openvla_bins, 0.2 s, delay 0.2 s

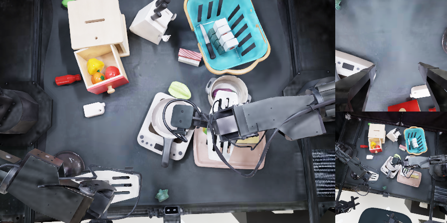R 123 44 561, -1 12 99, -17 98 -12, 37. L -136 161 552, 1 12 99, -100 4 0, 59. Camera 699, 0 -13 -99

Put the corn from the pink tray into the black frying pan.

118 125 128 128 128 128 2 128 128 128 128 128 128 254
